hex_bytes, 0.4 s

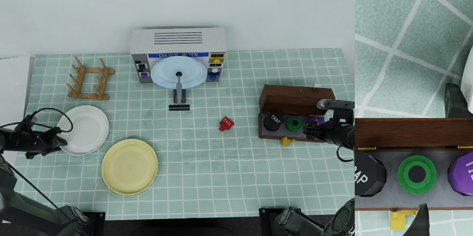R 406 743 268, 5 89 46, 100 0 -10, 61. L -414 840 254, 35 91 21, 78 -40 48, 19. Camera 858, -2 92 38, 100 2 0

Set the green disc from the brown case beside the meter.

7FF80684080080080060A800800800800800800C9F
